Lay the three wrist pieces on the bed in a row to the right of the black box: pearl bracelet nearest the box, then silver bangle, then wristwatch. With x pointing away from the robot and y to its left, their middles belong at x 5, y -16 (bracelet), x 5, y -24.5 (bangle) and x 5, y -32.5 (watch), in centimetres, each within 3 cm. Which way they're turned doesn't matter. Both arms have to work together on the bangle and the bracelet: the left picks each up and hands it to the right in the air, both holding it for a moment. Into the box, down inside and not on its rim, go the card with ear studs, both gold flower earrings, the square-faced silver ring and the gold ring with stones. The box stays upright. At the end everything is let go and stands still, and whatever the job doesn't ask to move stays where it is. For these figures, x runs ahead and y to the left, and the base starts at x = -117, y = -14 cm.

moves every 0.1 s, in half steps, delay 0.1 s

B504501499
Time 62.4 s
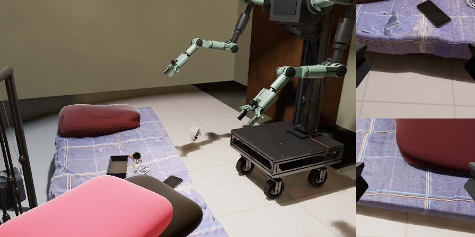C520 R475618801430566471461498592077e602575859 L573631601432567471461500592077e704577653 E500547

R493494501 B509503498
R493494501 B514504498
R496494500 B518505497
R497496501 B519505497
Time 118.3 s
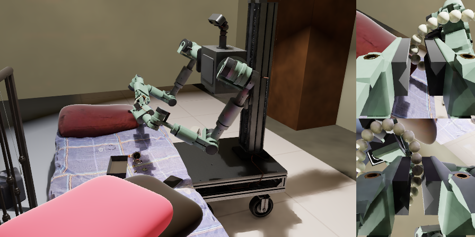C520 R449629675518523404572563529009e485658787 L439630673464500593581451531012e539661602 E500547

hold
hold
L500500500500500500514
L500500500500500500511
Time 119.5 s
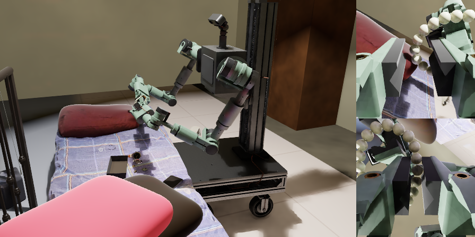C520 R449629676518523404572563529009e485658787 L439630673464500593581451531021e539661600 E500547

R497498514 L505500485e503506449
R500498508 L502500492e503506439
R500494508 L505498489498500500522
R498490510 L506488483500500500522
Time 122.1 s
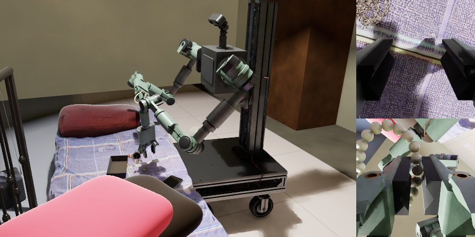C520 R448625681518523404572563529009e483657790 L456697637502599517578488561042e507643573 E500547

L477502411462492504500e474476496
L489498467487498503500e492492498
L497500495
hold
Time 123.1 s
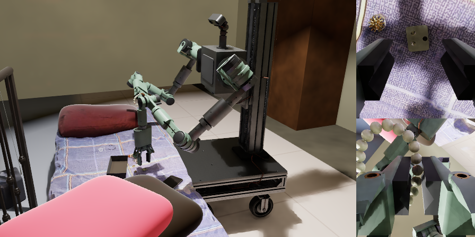C520 R446628679518526405569565531009e481657788 L452697626500600500576500565042e502638573 E500547

R477582448522492528500e476488460
R474598443527488535500e474486453
R474612443532484540500e473482449
R473622449535480543500e471478444
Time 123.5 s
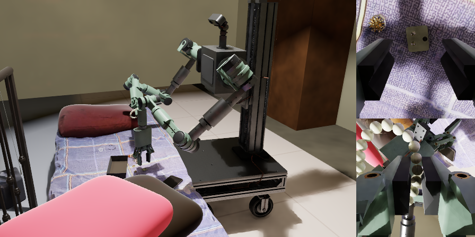C520 R441648668516547413550572548009e477654779 L452697626500600500576500565042e502638573 E500547

R468624458539474548500e470474440
R463624471544470551500e469470438
R456618486548468552500e469466438
R446608502551464555500e471464438
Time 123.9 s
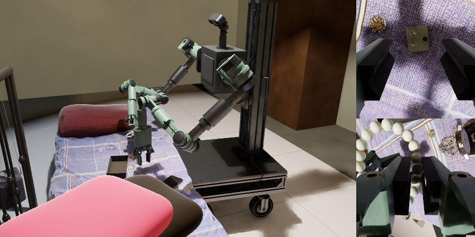C520 R433679661506579440504560580009e470647765 L452697626500600500576500565042e502638573 E500547

R437590517552462553500e474462441
R430570529553462549500e478462444
R421550540553462547500e481462449
R419526543550464544500e484464453
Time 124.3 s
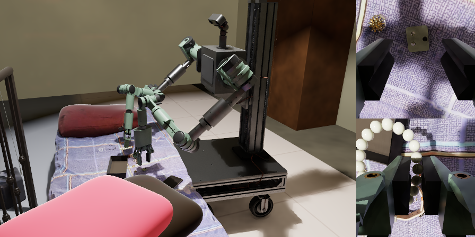C520 R420694666488595470465524591009e465640755 L452697626500600500576500565042e502638573 E500547

R421508544545470539500e486468460
R428496539540474532500e489470465
R440488532536480524500e492474470
R456486523525486518500e495482478
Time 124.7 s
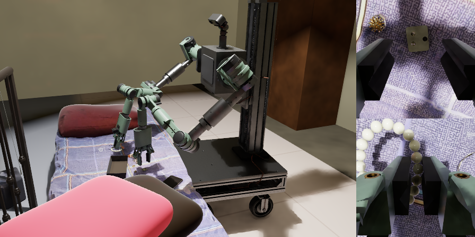C520 R404696675466594497444483581009e462634747 L452697626500600500576500565042e502638573 E500547

R475490513514492511500e498492491
R490496506505498505500e499496496
hold
hold
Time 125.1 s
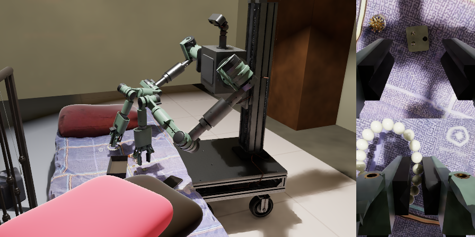C520 R399694677460592504442472576009e462631744 L452697626500600500576500565042e502638573 E500547

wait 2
L500514500499494496500e497500505
L497536503501484486500e492498519
L497538505502482484500e491498521
L499518504499490494500e495500511
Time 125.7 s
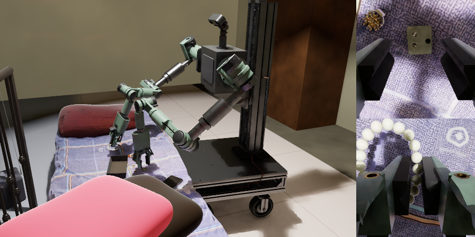C520 R399694677460591504442471576009e462631744 L452702625506600500571496571042e501638574 E500547

hold
hold
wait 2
R500510500500500498509 L500502500500500500495
R500518500 L500506500500500500495
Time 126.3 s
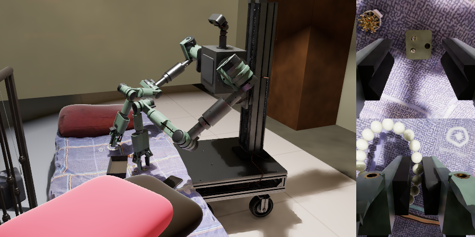C520 R399695677460592504442471576009e462632744 L452704626508600500568495573042e501638576 E500547

R500520498 L500506502500500500495
R500522500 L500506502
R500522500 L502506500
R500520500 L502506502
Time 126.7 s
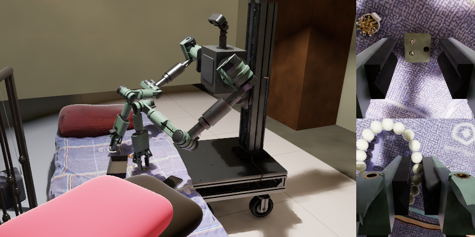C520 R399699677460592504442472576009e463632744 L452704627507600500569495573037e501638576 E500547

R500520500 L502510502
R502522500 L500514500
R500516500 L500512500
R500510500 L502508500
